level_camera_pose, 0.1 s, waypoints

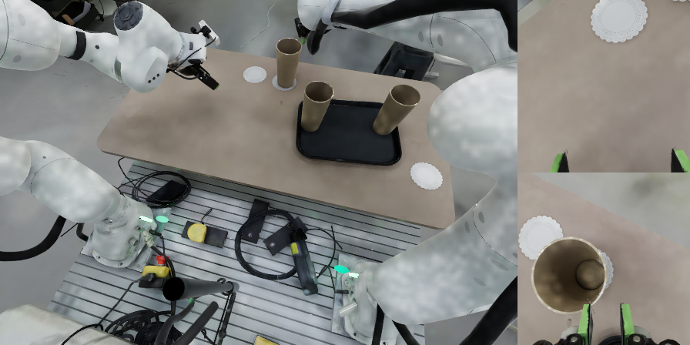R 148 495 728, -15 91 39, 97 5 25, 28. L -183 587 658, 28 86 43, 68 14 -72, 87. Camera 703, -2 89 45, 100 2 0
R537624432485591539597505525028 L454647414528586543568514428087

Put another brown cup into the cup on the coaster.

R545624410486590540597506522035
